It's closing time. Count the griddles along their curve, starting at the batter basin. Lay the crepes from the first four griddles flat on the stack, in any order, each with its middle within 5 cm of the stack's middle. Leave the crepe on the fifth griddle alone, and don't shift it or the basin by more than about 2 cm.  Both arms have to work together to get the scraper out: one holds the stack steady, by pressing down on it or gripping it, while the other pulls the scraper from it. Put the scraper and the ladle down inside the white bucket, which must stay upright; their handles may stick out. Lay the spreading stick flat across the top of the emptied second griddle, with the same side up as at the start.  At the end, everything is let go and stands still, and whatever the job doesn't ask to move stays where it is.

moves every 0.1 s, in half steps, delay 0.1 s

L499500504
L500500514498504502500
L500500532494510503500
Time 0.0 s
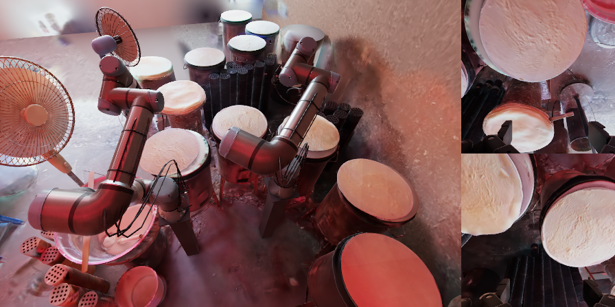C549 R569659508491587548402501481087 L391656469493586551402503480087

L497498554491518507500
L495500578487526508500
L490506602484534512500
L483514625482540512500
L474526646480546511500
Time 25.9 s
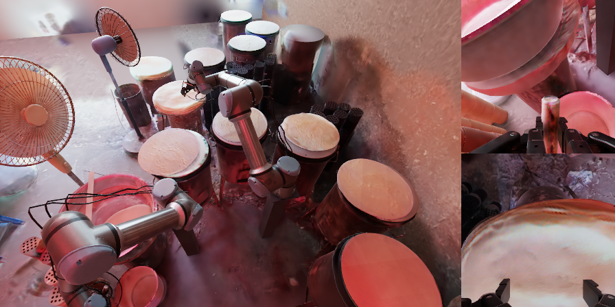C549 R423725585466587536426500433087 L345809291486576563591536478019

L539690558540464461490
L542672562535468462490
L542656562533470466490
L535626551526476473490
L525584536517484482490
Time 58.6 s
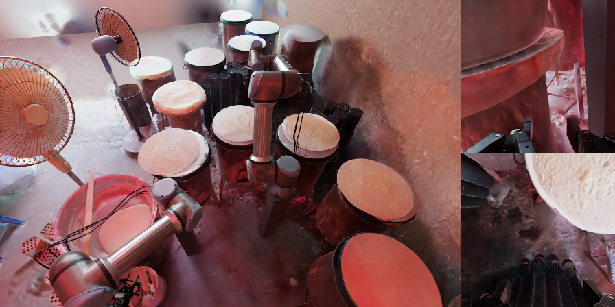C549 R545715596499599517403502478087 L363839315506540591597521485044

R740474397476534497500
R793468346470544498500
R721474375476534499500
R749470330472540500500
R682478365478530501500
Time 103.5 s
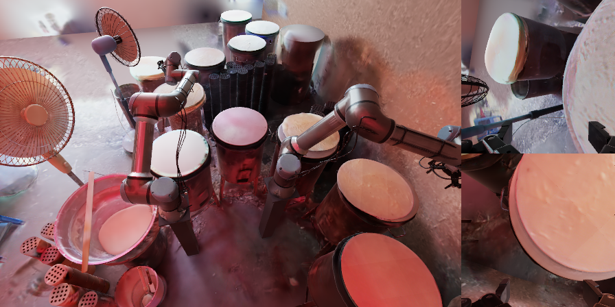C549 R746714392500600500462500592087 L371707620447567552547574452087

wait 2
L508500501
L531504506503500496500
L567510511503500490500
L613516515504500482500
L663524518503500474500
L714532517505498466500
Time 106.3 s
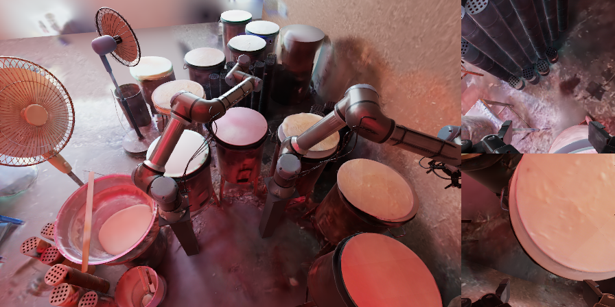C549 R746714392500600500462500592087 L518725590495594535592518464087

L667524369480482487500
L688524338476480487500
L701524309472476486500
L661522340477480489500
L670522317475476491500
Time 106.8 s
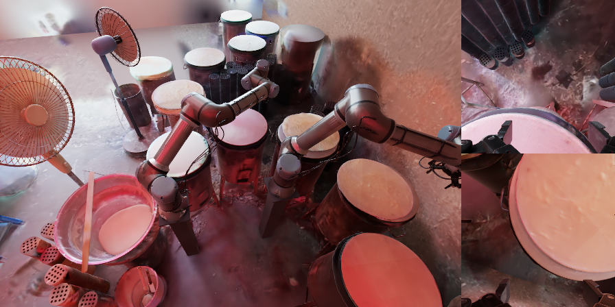C549 R746714392500600500462500592087 L552728563500598521597505474087

L666520305473476494500
L628514344478480497500
L630512332478480497500
L620512331478478499500
L616512328478478501500
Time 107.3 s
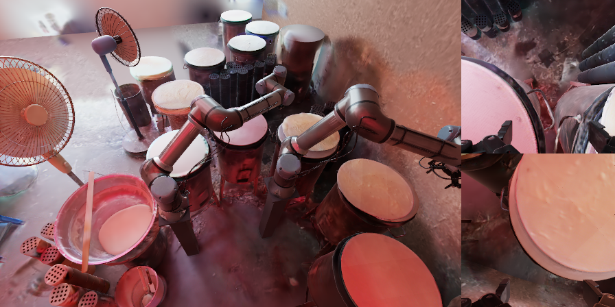C549 R746714392500600500462500592087 L573729538501599510599500485087

L605510337480480501500
L586510360483482504500
L561510395488488502500
L537508432492492503500
L522508461494496501500
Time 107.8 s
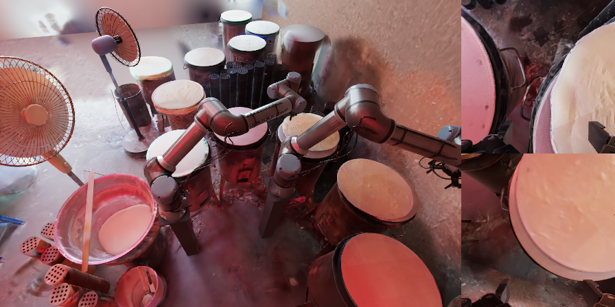C549 R746714392500600500462500592087 L586730517500600501600500494087

L511506479
L505508491
L503508494
L503508496
L500506498
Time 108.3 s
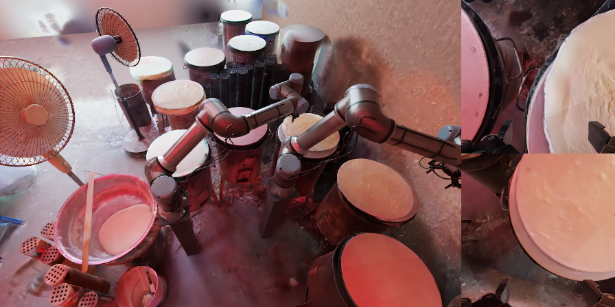C549 R746714392500600500462500592087 L588730514500600500600500495087

L500506500
hold
hold
hold
hold
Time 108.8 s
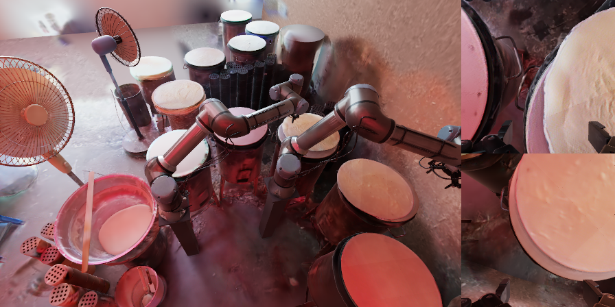C549 R746714392500600500462500592087 L588731514500600499600500495087

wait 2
L500510500
L500522500
L500534500
L498542498
L498542498
L498544498
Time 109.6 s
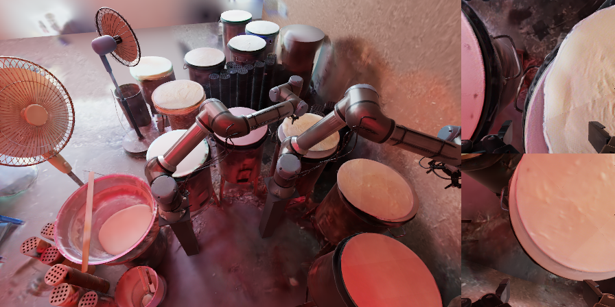C549 R746714392500600500462500592087 L588735514500600500600500495087

L500544498
L500544498
L501544496
L501544496
L501538496
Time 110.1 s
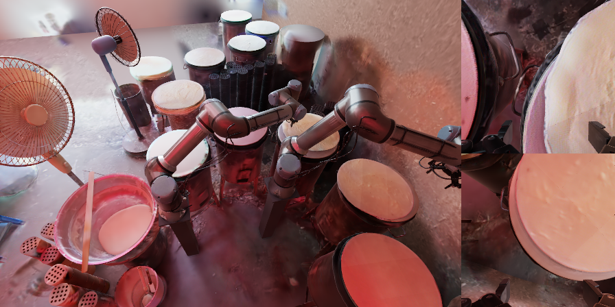C549 R746714392500600500462500592087 L588741514500600500600500495087

L501528496500500500460
L501518496500500500460
L500510498500500500460
L500506498
L500504498500500502460
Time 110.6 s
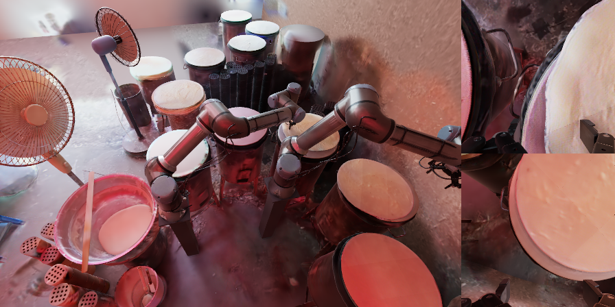C549 R746714392500600500462500592087 L588744514500600500600500495056

L500502498500500502460
L498502498500500502460
L498502498500500502460
L496504499500500502466
L498504500500500500481
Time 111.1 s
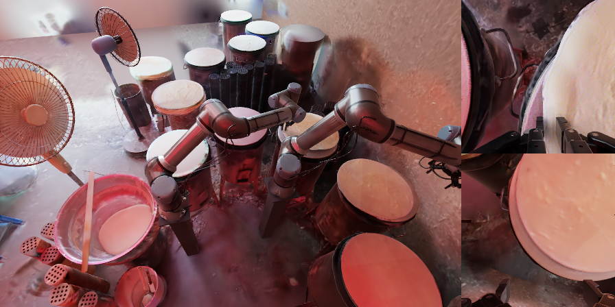C549 R746714392500600500462500592087 L588744514500600500600500495009

L496498499500500500491
L496496499500500500492
L496496499500500500492
L496496499
L496496499
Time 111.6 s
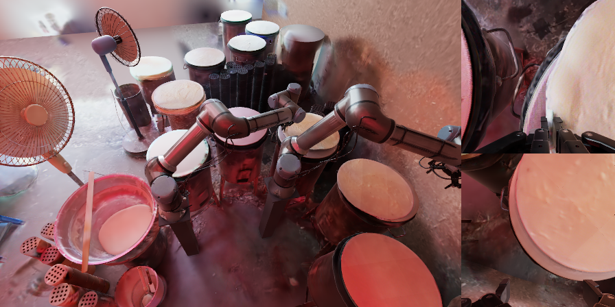C549 R746714392500600500462500592087 L588744513500600500600500495009

L496496499
L498496500
L498484500
L498472500
L498460500
L500450502
L502442502
L502442502
L502454502
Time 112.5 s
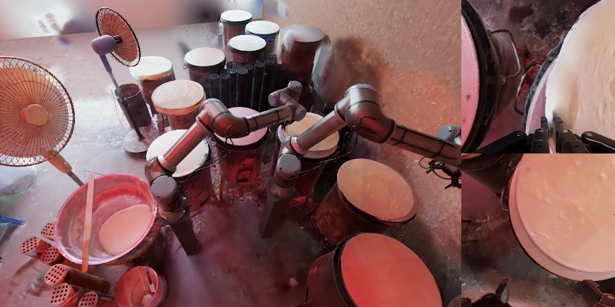C549 R746714392500600500462500592087 L587739513499600499600501495008

L502464502
L502474502
L502482502
L502486502
L500488502
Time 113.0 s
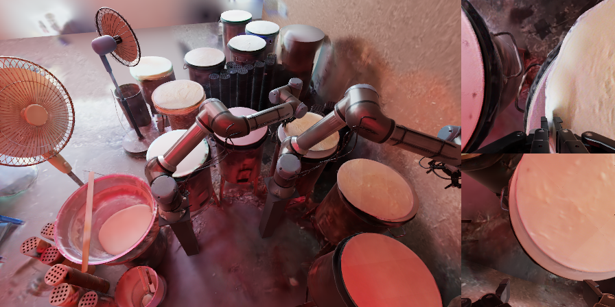C549 R746714392500600500462500592087 L587736513499600499600501495008

L500490502
L500492502
L500496502
hold
hold
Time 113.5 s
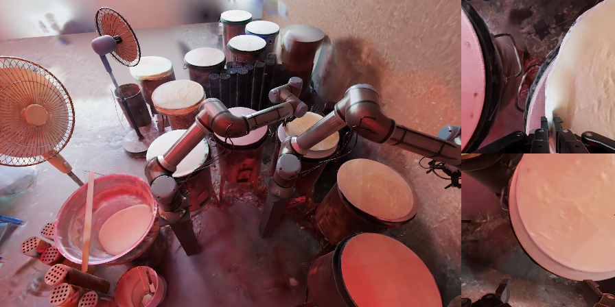C549 R746714392500600500462500592087 L587735513500600500600500495008

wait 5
L495500505
L481492524504502501492
L459482553506508501492
L428468587512514502492
L395452623516520502492
L358438654520524503492
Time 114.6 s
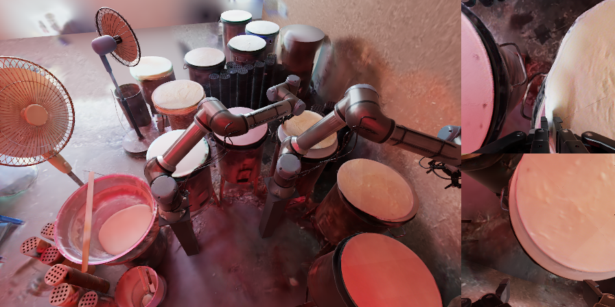C549 R746714392500600500462500592087 L583733519500600502600501492008

L324426682524528505492
L353438646520524505492
L327430658521526509492
L296420668524530513492
L332434635518524513492
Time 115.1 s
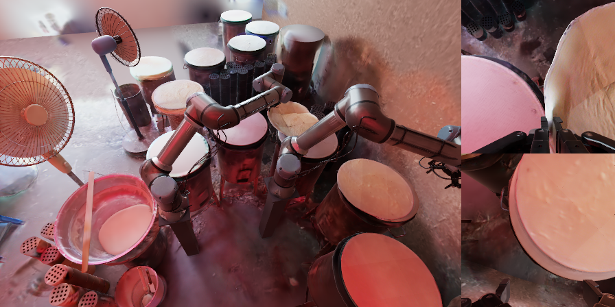C549 R746714392500600500462500592087 L558723545498599514597505478008

L294420650522526517492
L259408657523530521492
L299424624518524519492
L260412633521526523492
L320434593514520518492
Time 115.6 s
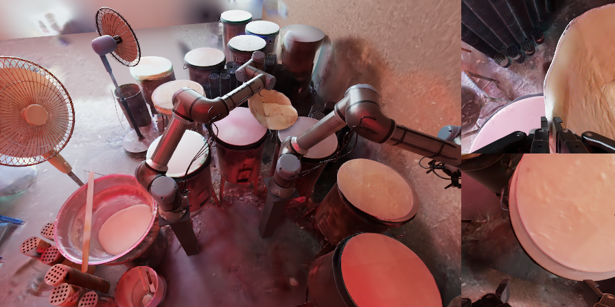C549 R746714392500600500462500592087 L529712566493597525593516467008

L276420603517522524492
L235406605516526530492
L279422583513520526492
L243408582512522532492
L309432557509516525492
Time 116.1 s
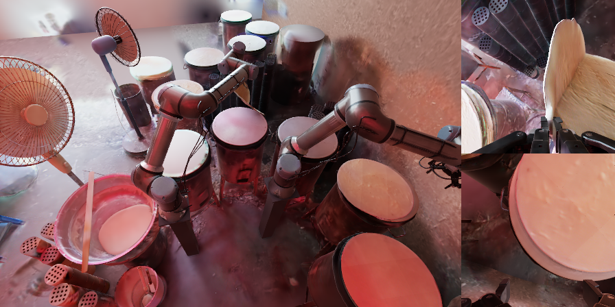C549 R746714392500600500462500592087 L492698583483592535585532457008

L272420556508518531492
L243408550507520535492
L289426536506516529492
L266418529504516533492
L259414520503516535492
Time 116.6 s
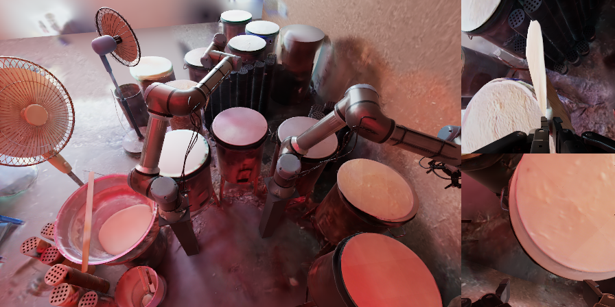C549 R746714392500600500462500592087 L458686590473587540574546451008

L309432512502512529492
L301430505500512530492
L308432498498510530492
L315434493498510528492
L336442490497508526492
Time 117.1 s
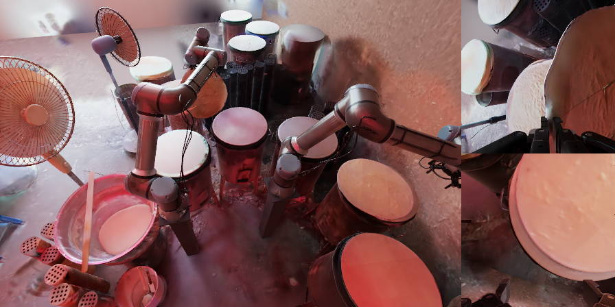C549 R746714392500600500462500592087 L428676592462582543562557447008

L374454489497506520492
L416470491498504514492
L452482494499502508492
L474490497
L488496496
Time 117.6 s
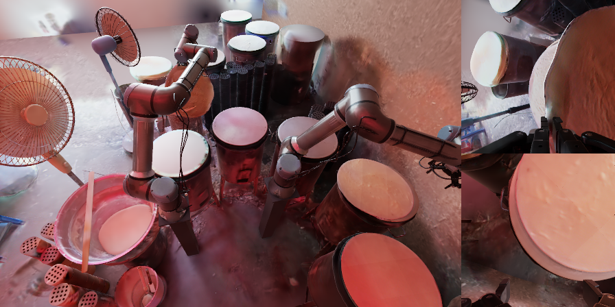C549 R746714392500600500462500592087 L413670591456579543556561445008

L494498497
hold
hold
hold
hold
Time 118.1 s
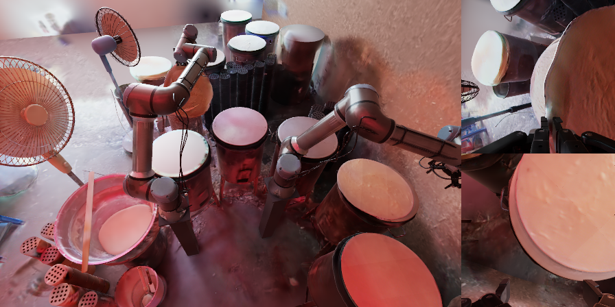C549 R746714392500600500462500592087 L412670591456579543556562444008

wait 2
L494510515
L477538551504500503492
L446582604505500505492
L408636655509500507492
L367688690513500510492
L386660656511500510492
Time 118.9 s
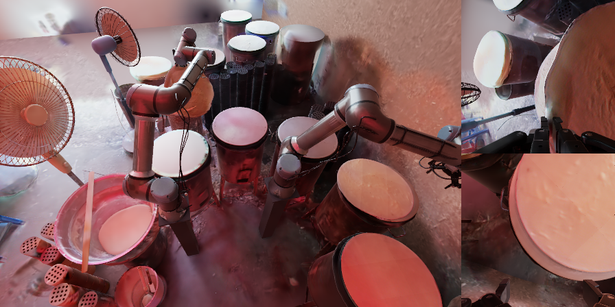C549 R746714392500600500462500592087 L406678601455577545555564446008

L360692657513500512492
L392644609509500509492
L368672611509500511492
L353688601511500512492
L378654578507500509492
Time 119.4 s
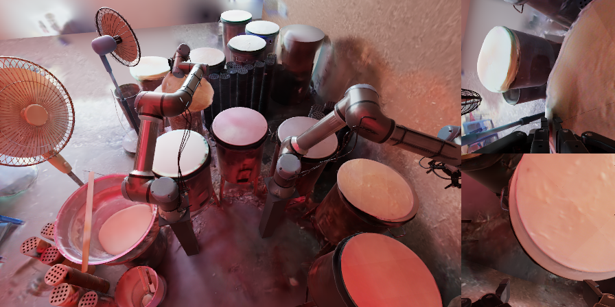C549 R746714392500600500462500592087 L387703623451572549551570450008

L380654564507500509492
L403624545505500509492
L431590529503500506492
L455560518
L477534509
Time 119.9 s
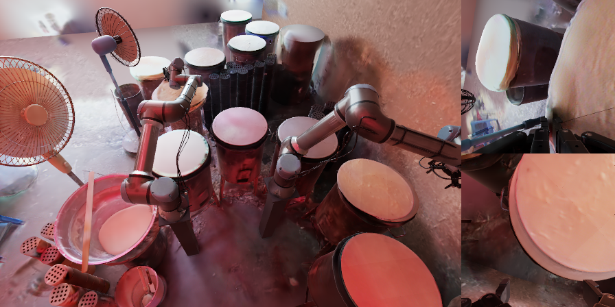C549 R746714392500600500462500592087 L370724632447567552548574452008

L489520505
L495512503
L498508502
L498506502
hold
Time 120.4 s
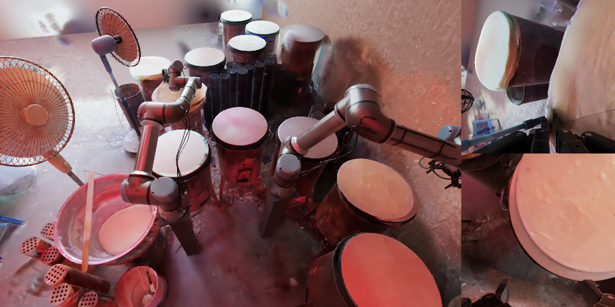C549 R746714392500600500462500592087 L369726633447567552547574453008

hold
hold
hold
L502500498500500500518
L502500498500500500518
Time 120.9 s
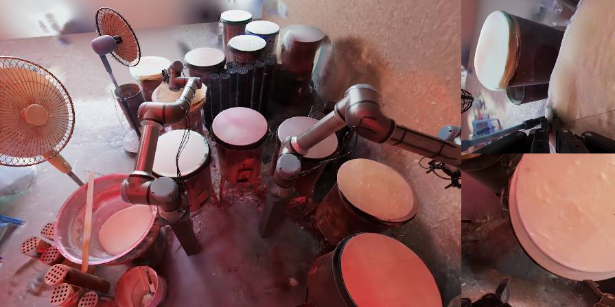C549 R746714392500600500462500592087 L369727633447567552547574453008

L502500498500500500518
L502498500500500500518
L502496500502500500508
L502494500
L502494500
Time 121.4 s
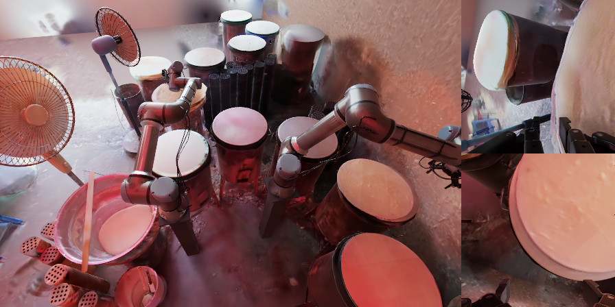C549 R746714392500600500462500592087 L369727633447567552547574452026

L500496500
hold
hold
hold
hold
L503490496498500500531
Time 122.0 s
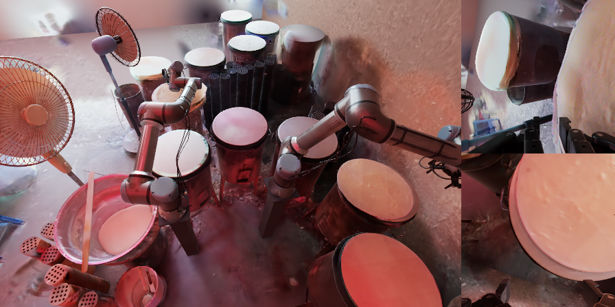C549 R746714392500600500462500592087 L369726633447566552547575453026

L503480490498500500531
L506470485498500500531
L509464481500500500531
L511460479500500500515
L511458479
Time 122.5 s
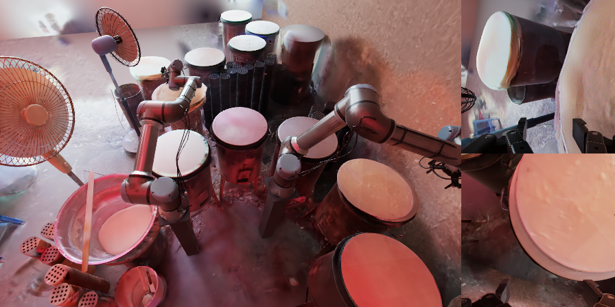C549 R746714392500600500462500592087 L369723631447567552547574453057

L511456479
L511458479
L511458479500500500530
L511458479500500500531
L511458477500500500531
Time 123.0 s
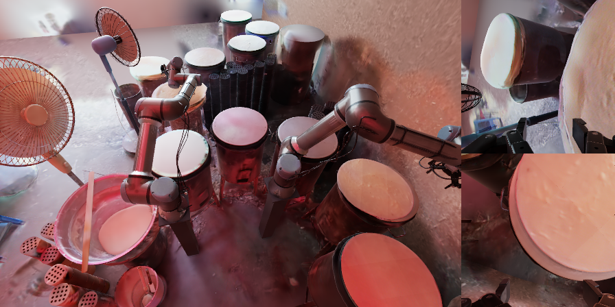C549 R746714392500600500462500592087 L371716628447567552547575453057

L511458477500500500530
L511458477500500500516
L511458477
L511458477
L509460479
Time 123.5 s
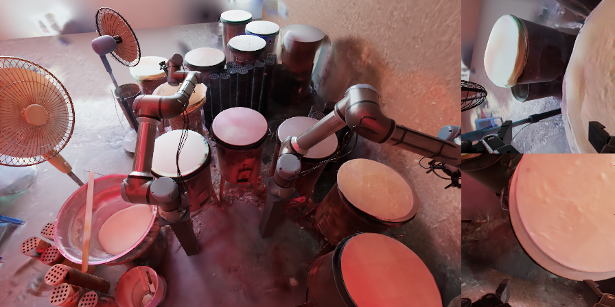C549 R746714392500600500462500592087 L372710625447566552547575453087

L508470485
L506480489
L503488494
L503494496
hold
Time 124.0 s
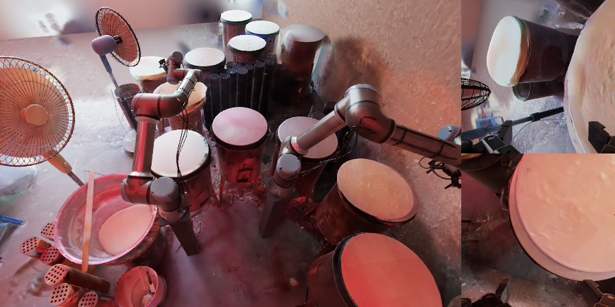C549 R746714392500600500462500592087 L373706623447566552547575453087

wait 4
R493500507
R476500525500496500500
R448502554500492500500
R415504587500488498500
R377510617500482498500
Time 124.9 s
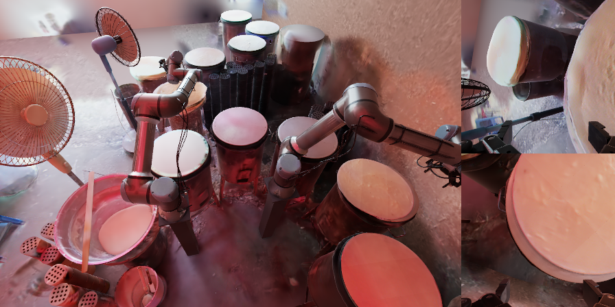C549 R743714394499600500461500592087 L373706623447567552547575453087

R339518642500478498500
R305530659500476500500
R340526626500480500500
R319538627500480500500
R301550624500478500500
